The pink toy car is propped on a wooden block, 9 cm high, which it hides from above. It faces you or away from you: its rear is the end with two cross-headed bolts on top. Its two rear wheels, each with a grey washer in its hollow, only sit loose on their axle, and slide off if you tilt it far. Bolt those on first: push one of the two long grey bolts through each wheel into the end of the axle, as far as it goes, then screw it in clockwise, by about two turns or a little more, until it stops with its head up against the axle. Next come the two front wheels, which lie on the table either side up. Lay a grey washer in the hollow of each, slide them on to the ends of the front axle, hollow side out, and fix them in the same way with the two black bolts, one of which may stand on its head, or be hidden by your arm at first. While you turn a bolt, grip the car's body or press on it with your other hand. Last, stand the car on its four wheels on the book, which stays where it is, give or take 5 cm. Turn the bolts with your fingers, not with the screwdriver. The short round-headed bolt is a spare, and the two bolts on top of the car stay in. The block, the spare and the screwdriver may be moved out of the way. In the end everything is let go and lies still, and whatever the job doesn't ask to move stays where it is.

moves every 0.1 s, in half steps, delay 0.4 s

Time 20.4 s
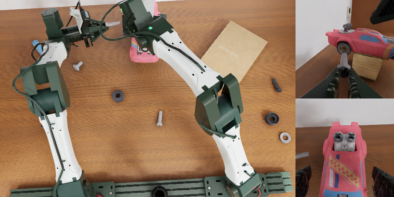C571 R496679383499568573600502500093 L460693388594507532533498405018

R500532512496504498495
R502534511496504498495
R502528511
R497522506
R496518505
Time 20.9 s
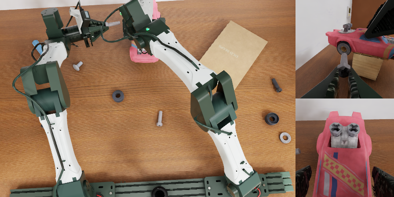C571 R496686384501571570600499500092 L460693388594507532533498405018

R496518505
R497518506
R496518505
R496518505
R497518502
R497518499496498500486
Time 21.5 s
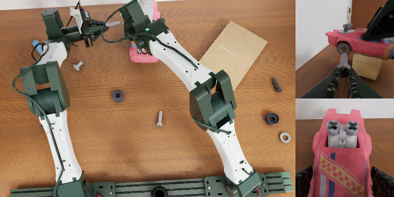C571 R496688385503571570600498498089 L460693388594507532533498405018

R498518497496498500486
R498518497496498500486
R501516497
R500516496
R500508496
